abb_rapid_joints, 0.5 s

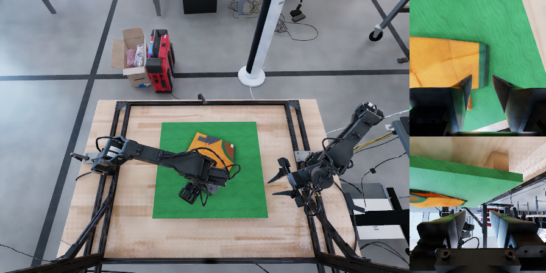R joints 45 35 23 -27 25 18, -112 -246 153, -20 80 -57, -97 -26 -2, 41. L joints -13 125 114 -76 -2 20, -86 35 128, 2 -7 -100, -85 53 -5, 37. Camera -259 9 931, 42 1 -91, 0 -100 -1
T_ROB_R: MoveAbsJ [44.7,35.2,23.4,-27.1,24.6,17.7], vmax, fine, tool0;
T_ROB_R: g_MoveTo 40.5;
T_ROB_L: MoveAbsJ [-12.6,124.7,114.2,-76.3,-1.8,20.0], vmax, fine, tool0;
T_ROB_L: g_MoveTo 37.1;

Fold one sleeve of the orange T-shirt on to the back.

T_ROB_R: g_MoveTo 39.9;
T_ROB_L: MoveAbsJ [-12.7,125.6,113.9,-75.0,-1.9,19.7], vmax, fine, tool0;
T_ROB_L: g_MoveTo 36.5;
